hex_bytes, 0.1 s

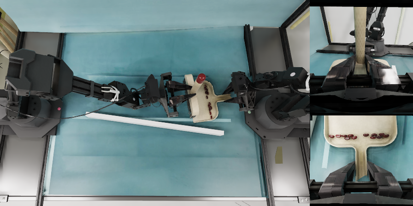R 313 776 228, -53 84 -7, -12 0 99, 25. L 145 641 209, 98 -14 14, 14 1 -99, 18. Camera 795, 3 97 25, 100 -3 0

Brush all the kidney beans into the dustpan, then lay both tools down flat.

800800800800800800FFF7FD806803800800800FFF
